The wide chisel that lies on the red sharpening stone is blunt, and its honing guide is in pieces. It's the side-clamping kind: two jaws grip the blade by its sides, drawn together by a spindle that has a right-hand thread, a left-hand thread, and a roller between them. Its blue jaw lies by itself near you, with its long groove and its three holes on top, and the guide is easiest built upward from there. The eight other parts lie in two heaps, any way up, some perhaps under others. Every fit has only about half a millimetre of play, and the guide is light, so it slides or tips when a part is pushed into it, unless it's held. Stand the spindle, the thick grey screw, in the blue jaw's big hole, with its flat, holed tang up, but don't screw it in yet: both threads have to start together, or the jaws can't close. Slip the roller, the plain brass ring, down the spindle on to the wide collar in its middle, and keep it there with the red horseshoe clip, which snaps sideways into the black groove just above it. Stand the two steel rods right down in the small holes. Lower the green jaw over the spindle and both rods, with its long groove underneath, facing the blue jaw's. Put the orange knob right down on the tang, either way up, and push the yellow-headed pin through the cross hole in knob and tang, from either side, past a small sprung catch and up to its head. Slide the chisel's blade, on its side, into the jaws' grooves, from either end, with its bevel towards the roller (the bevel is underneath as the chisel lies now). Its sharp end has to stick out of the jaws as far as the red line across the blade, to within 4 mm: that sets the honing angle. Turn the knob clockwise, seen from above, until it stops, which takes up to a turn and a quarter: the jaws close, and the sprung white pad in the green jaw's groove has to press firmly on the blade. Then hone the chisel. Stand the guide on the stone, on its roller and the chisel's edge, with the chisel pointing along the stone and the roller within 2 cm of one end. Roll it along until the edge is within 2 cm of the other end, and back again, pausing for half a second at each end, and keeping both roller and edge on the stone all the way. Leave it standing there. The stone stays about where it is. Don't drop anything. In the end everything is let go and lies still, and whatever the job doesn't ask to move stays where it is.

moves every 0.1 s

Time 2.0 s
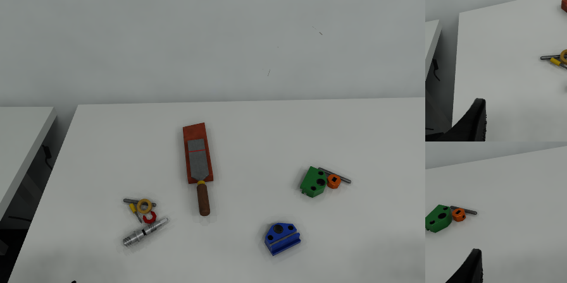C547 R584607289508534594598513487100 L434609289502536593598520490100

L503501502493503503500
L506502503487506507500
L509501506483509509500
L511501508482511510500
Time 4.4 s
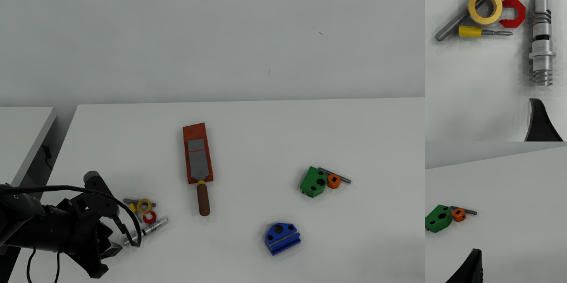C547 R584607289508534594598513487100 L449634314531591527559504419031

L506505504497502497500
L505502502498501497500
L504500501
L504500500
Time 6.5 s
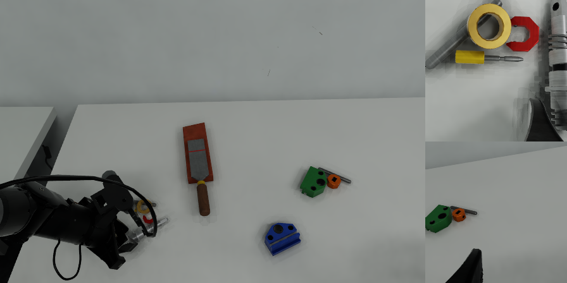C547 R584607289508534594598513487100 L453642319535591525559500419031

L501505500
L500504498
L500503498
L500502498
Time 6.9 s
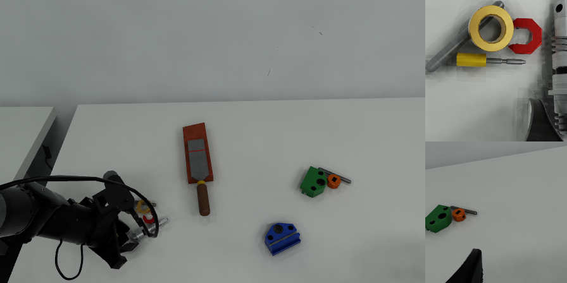C547 R584607289508534594598513487100 L454643319535590525559500419031

L500502497
L500502497
L500502497
L500502498
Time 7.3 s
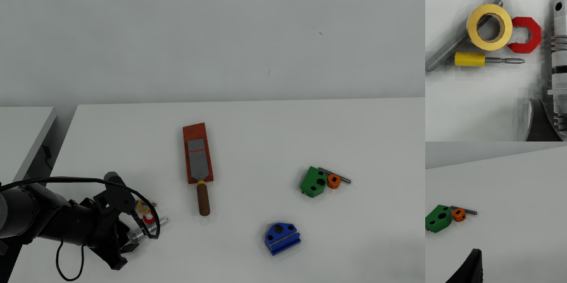C547 R584607289508534594598513487100 L454643319534591525558501419031

hold
hold
L500500499500500500469
L500500499500500500469
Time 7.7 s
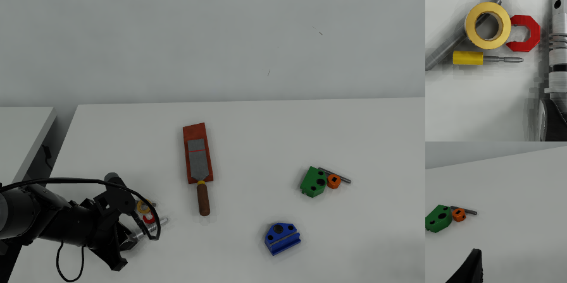C547 R584607289508534594598513487100 L454643319534591525558501419016

L500500500500500500484
L500500500500500500485
L500500500500500500485
L500500500500500500485
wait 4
L502487498500502500490
L504474497500503500490
L515477492500510500490
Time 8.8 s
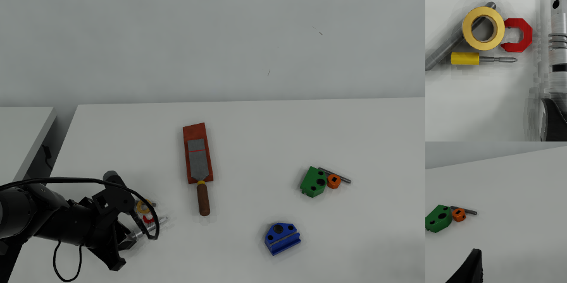C547 R584607289508534594598513487100 L454640317534591524557501418016

L524486490500516500490
L529495489500519500490
L528498491501518500490
L522498494501515500490
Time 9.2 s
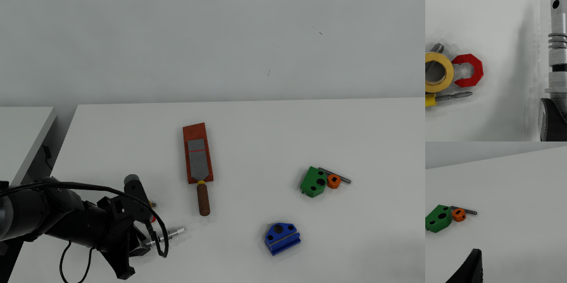C547 R584607289508534594598513487100 L463639313538591517541500409016

L517501496501513500490
L514503497501511500490
L513504499501510500490
L511503500501508500490
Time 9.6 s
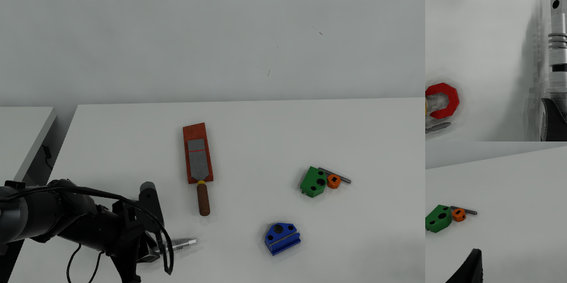C547 R584607289508534594598513487100 L467641311539591512530500405016

L509501502501505500490
L506502504
L503503506
L502505506
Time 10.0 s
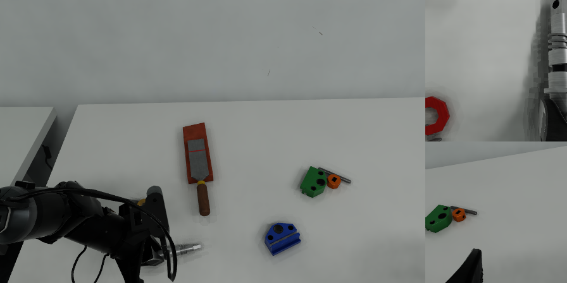C547 R584607289508534594598513487100 L468642310539592511526500403016

L502504506
L501502505
L501500503
L501500503
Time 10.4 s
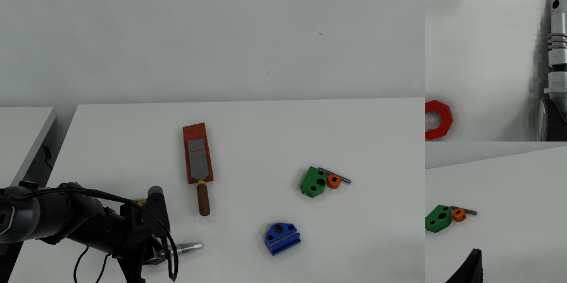C547 R584607289508534594598513487100 L469643311539591511526501403016

L500500503
L501500503
L500500502
L500500502
L500500502
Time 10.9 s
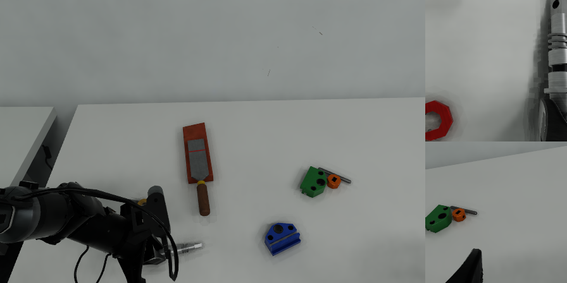C547 R584607289508534594598513487100 L469643311539591511526501404016

L500500502
hold
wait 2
R492493502495494497500 L500500500500500500514
R484487505491488494500 L500500500500500500511
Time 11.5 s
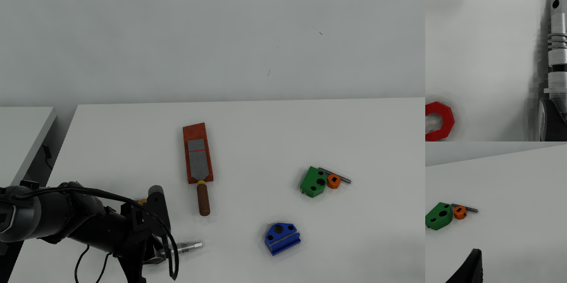C547 R583607289506536593599512489100 L469643311539591512526501404021

R477481508488483491500 L500500500500500500509
R475479511488481490500
R473481513488480490460 L494486498500499499500
R472483514488479490460 L488473496
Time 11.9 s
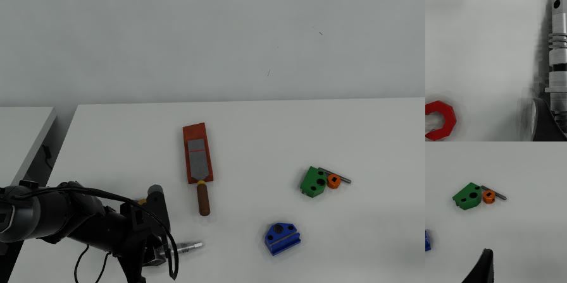C547 R575601293491549587600502510076 L468642312539591512527501404026

R471484516489479490460 L481471496502491498500
R470486518489478490464 L475476497503485498500
R468488519490478491477 L473484497504479497500
R466490520490477491491 L474488496504477496500
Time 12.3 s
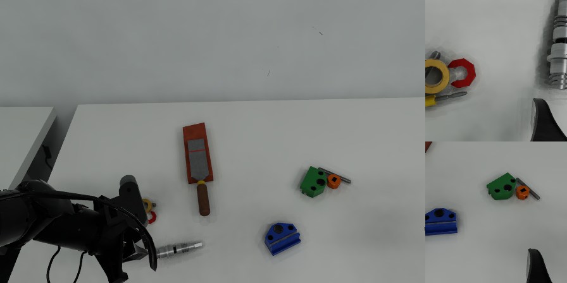C547 R565596298477560576594494533031 L461634311539589522541504409026

R464492521491477492500 L474489497504476496500
R462494522492476492500 L474489498505476496500
R460497521493476493500 L475489498505476496500
R459499521493476494500 L475490498505476496500
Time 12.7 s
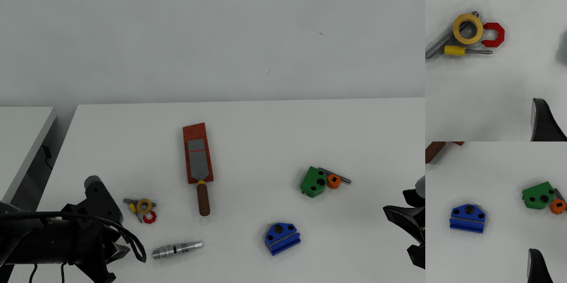C547 R553595306464569563582491557030 L453630311535586536563507422026

R471500514495483496500 L482493499503483497500
R470502513496483496500 L483493498503483497500
R466505514495482496500 L481492498504482497500
R470504512496484497500 L483494497503484497500
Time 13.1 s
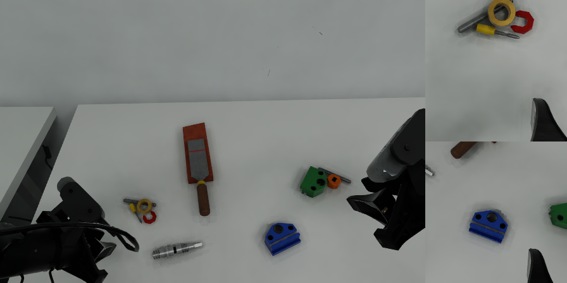C547 R543596311457575551569491572030 L447628311530584546576508435026

R468506512496484497500 L482493498503484497500
R465508512496482498500 L482493498503483497500
R467508511497484498500 L483494497503484497500
R465510510497483498500 L483494497503483497500
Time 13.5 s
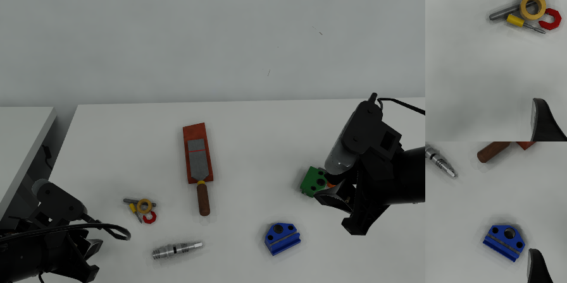C547 R533599315451578539555493583030 L442625311524581553586508449026

R463512509497482498500 L482493497504483497500
R465512508497483499500 L483493498503484497500
R464514506497482499500 L482493498503484497500
R462516505497482500500 L481494497503483497500
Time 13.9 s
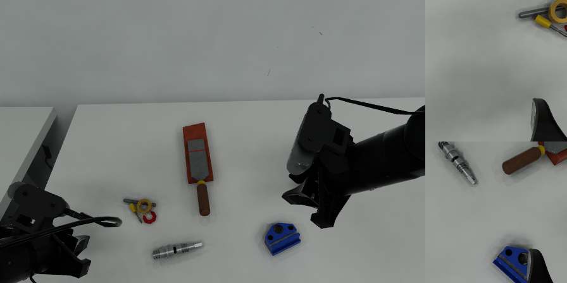C547 R522604318446580528539495592030 L437623311517578560593507464026

R462516504498482500500 L482494496503484498500
R461519503498482500500 L482494496503484498500
R461520501498482501500 L482494497504484498500
R461521500497482501500 L481495497503484498500
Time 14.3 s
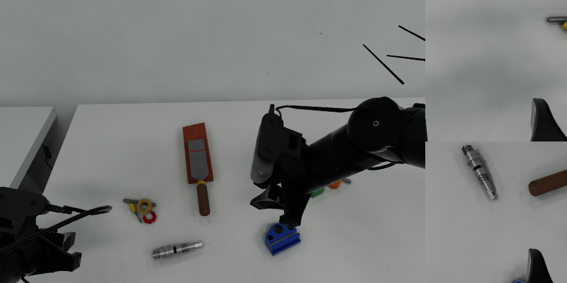C547 R510611320442580516521496598030 L432621310508575565598506481026

R461523498497482501500 L481495496503484498500
R461524496498483502500 L481494497503484498500
R461525494498482502500 L481494496503485498500
R472517495498487502500 L486496496503489499500
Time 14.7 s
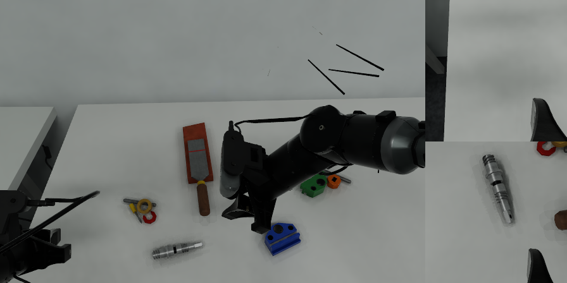C547 R498620320440580504504498600030 L427619310500573568600503498026

R473517494498487502500 L487496496503489499500
R471520492498487503500 L486496497503488499500
R468523491498485503500 L485495497503487499500
R475519491498488502500 L488496497502490500500
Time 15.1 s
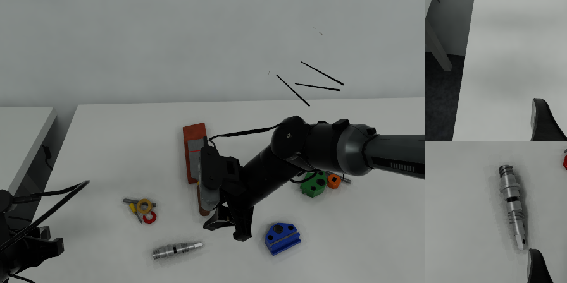C547 R490627319438579495491500600030 L423617310493571570599500511026

R479516491499490502500 L492498497501494501500
R482513491499491503500 L495499497
R483512492499492503500 L497499498
R485510492499493502500 L499499499
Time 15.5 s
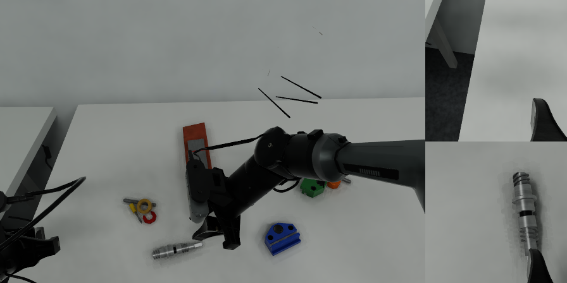C547 R485633317438578490483500599030 L421617309490571569599500515026

R487508493499494502500
R489506494499494502500
R490505494499495502500
R491504494498495502500
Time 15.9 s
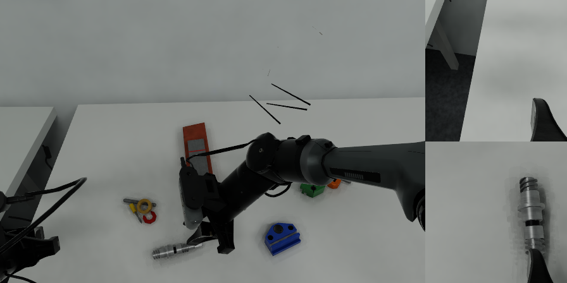C547 R482636316437577487479499598030 L421617309489571570599501515026

R491504494498495501500
R491504494499495501500
R493502494499496501500
R496500495499497501500
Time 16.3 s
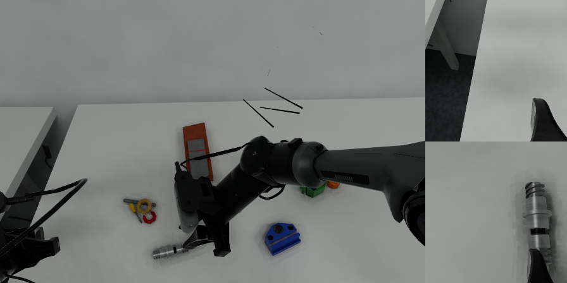C547 R480637316438577485477500597030 L421617309489571570599501515026

R497499496499498501500
R497498497
R497498497
R498498497
R498499497
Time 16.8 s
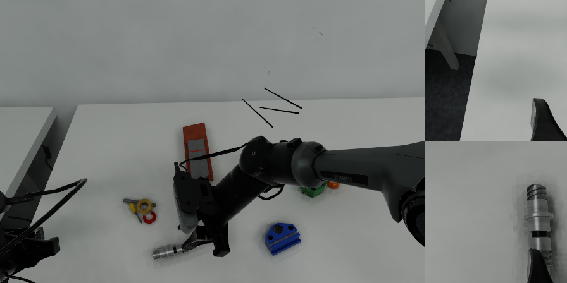C547 R480637315437576484476500597030 L421617309489571570599501515026

R499499498
hold
hold
hold
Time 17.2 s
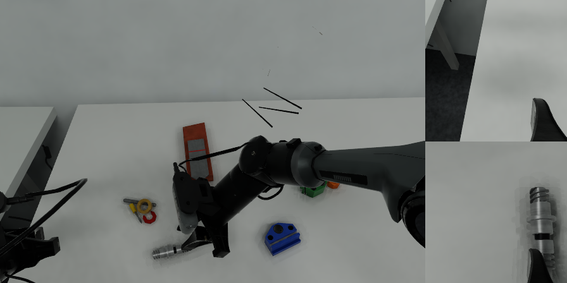C547 R479637315437576483475500597030 L421617309489571570599501515026

hold
R495504497
R491507494
R489508493
R491507496
R494507500
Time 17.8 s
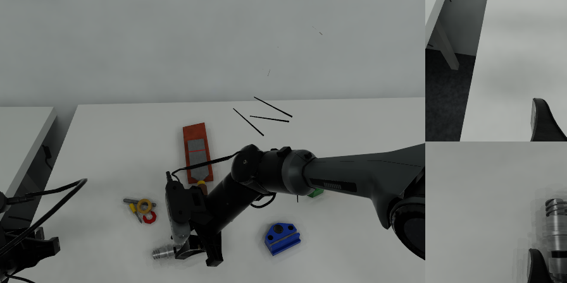C547 R476639312437576482474502596030 L421617309489571570599501515026

R496507503502501500500
R496508504
R496509503
R496509503
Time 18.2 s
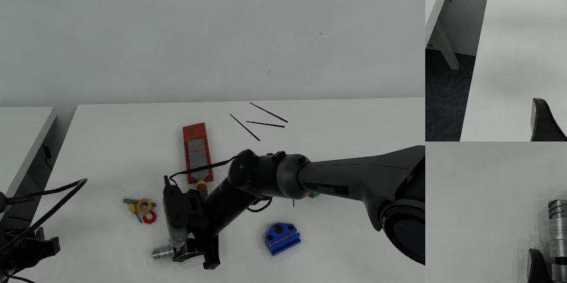C547 R475642311437576482474501596030 L421617309489571570599501515026

R498506503
R499503503
R499500503
R500500503
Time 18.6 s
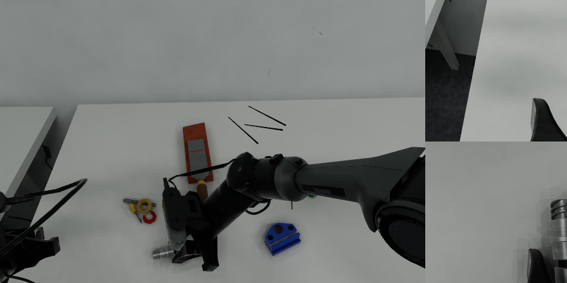C547 R475643311437576482474501596030 L421617309489571570599501515026

R500500503
R500500503
R500500503
hold
hold
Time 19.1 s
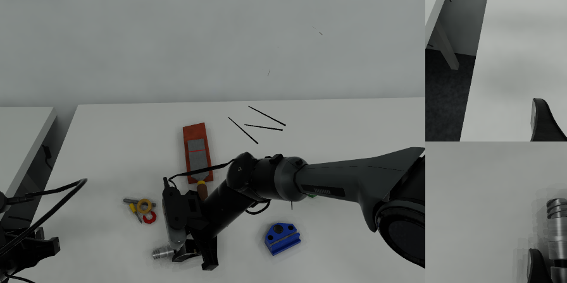C547 R475643312437576483474500597030 L421617309489571570599501515026

R500500501501500500470
R500500500501500500470
R500500500500500500484
R500500499500500500485
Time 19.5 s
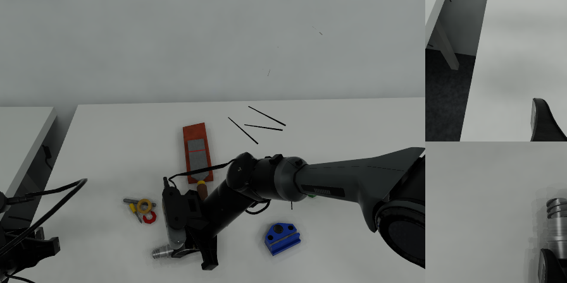C547 R475643312437576484475499597016 L421617309489571570599501515026

R501500499500500500485
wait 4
R502485499500499499490
R504469498
R510457498506495494490
R515452500511492490490
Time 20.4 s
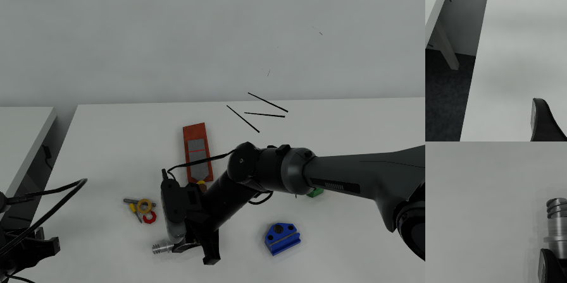C547 R477635312440579485472497596016 L421617309489571570599501515026

R519460502515490487490
R521469503517490485490
R522481505517490485490
R523488506517490485490
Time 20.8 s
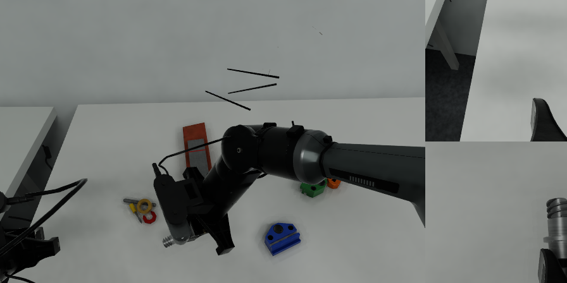C547 R483626312454589493459486590016 L421617309489571570599501515026

R523492508517490485490
R523494508518490485490
R523496507518490484490
R523498507518491484490
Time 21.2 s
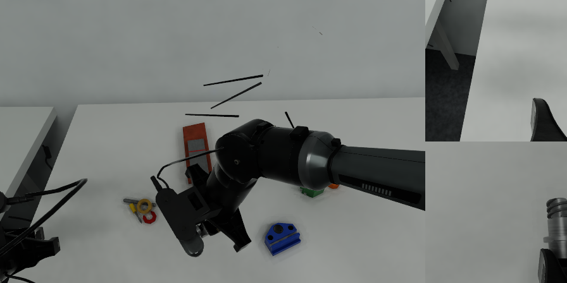C547 R490625314470595505445478581016 L421617309489571570599501515026

R524499507517491484490
R524499507517491485490
R524498508518491485490
R523497508518491485490
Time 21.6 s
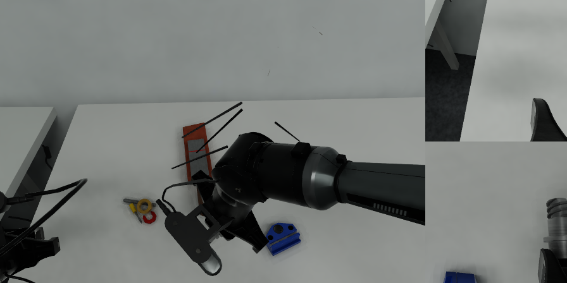C547 R497625314485597519433476570016 L421617309489571570599501515026

R521496509519490486490
R520496510519490486490
R520496510519490486490
R519495510519490487490
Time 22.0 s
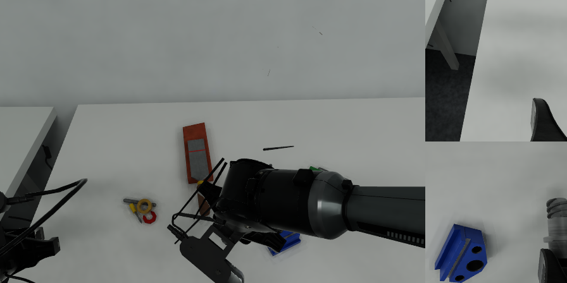C547 R504625316498593536421477557016 L421617309489571570599501515026

R520495510519490486490
R521495510519490486490
R520494510519490486490
R520494510519490486490
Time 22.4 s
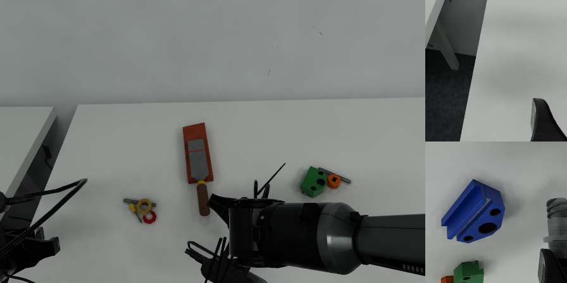C547 R511625317507585552411481542016 L421617309489571570599501515026

R519494510519490486490
R519494510519490486490
R519496509518491487490
R517496508517492489490
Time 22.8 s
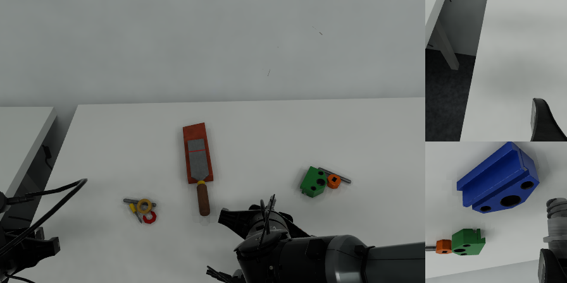C547 R517626318512573567405489529016 L421617309489571570599501515026

R514497508514493491490
R508495507510496494490
R506496506509496495490
R506498505509496494490
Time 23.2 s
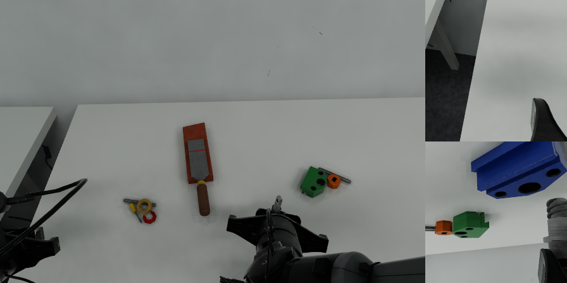C547 R520625319512566574403493522016 L421617309489571570599501515026

R508500505509496493490
R509501505510496493490
R508501505509496493490
R505500504507497495490
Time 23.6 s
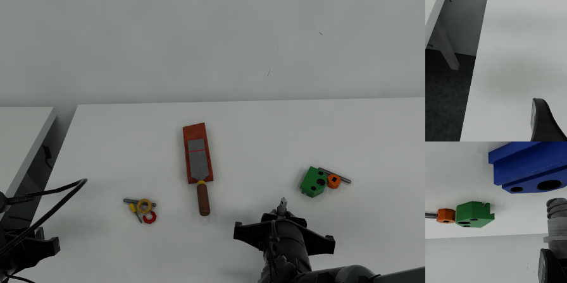C547 R523626320512560579402498517016 L421617309489571570599501515026

R502499504505498497490
R501498504503499498490
R501499504503500498490
R501499503503500498490
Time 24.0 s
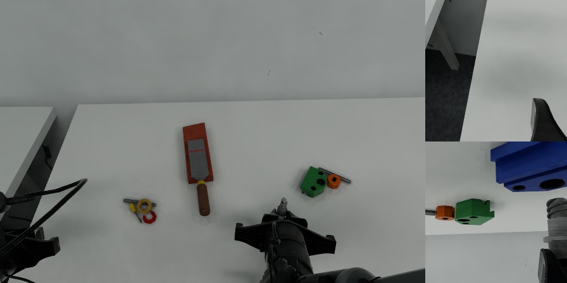C547 R523626320512558580401498516016 L421617309489571570599501515026

R501499503
R500498503
R500499502
hold
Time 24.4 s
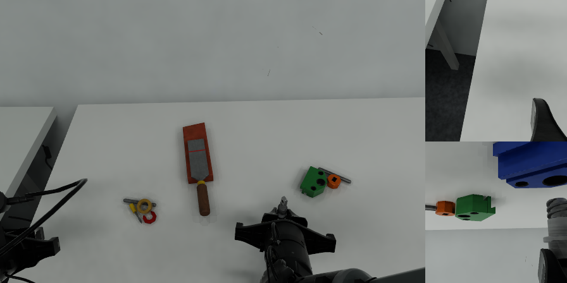C547 R523626321513557581401499516016 L421617309489571570599501515026

hold
hold
hold
R501502500
R502505501499500500490
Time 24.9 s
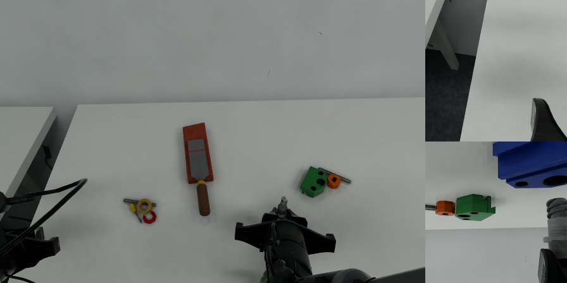C547 R523626321513556582401499516016 L421617309489571570599501515026

R502507501
R502509500
R501510500
R501511500
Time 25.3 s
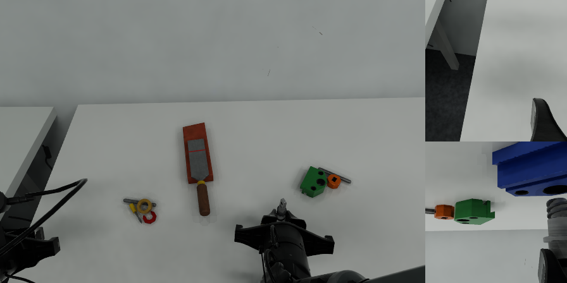C547 R523628321513556582401500516016 L421617309489571570599501515026

R501511500
R501511500
R502509500
R502509500
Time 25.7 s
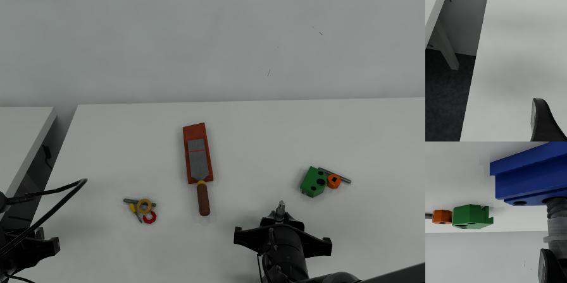C547 R523630321512555582401499516016 L421617309489571570599501515026

R502512500
R503513499
R503512498497501500490
R503512498496500500490
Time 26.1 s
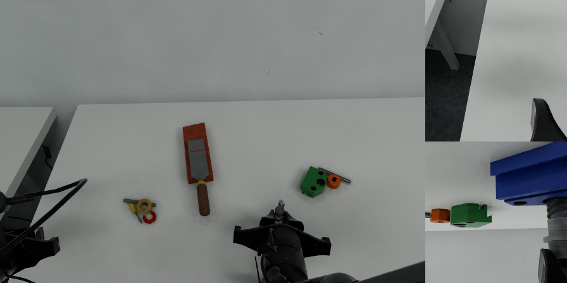C547 R522630322512554583401498516016 L421617309489571570599501515026

R503512497496500499490
R503512497496500499490
R503512497496500499490
R500500500500500500490
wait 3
R501497500
R501493500
R502491497497500500490
R504489495495501500490
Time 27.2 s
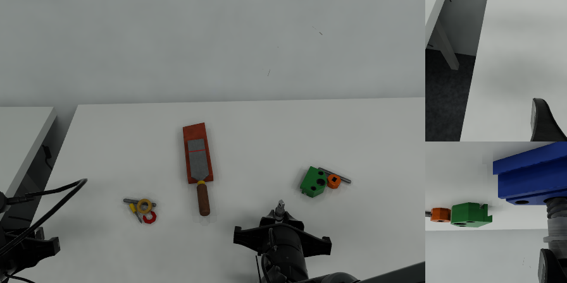C547 R523629321512555582401499515016 L421617309489571570599501515026

R503490496496501500490
R502492499
R501493501
R500493501
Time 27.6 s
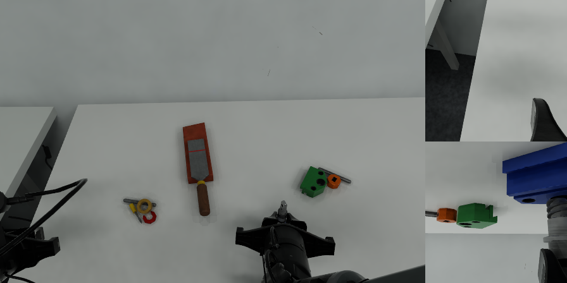C547 R524629320514557581401502515016 L421617309489571570599501515026

R499492501
R499492502
R500494502
R499496501
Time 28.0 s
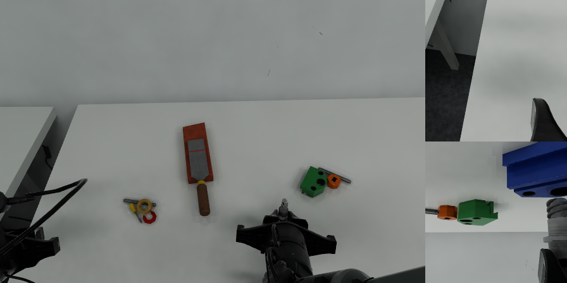C547 R524628320513557581401500516016 L421617309489571570599501515026

R499498501
R499498501
R499499500
hold
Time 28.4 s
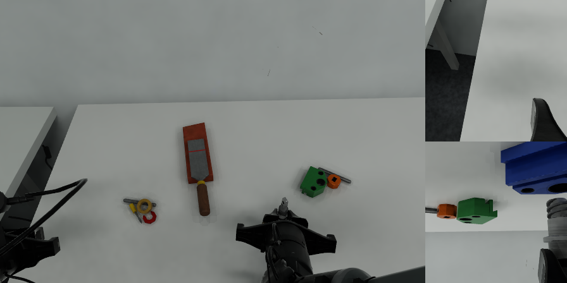C547 R524627321513557581401500516016 L421617309489571570599501515026

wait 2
R498500502
R496501503501500501490
R496504503
R498507502
R499508502
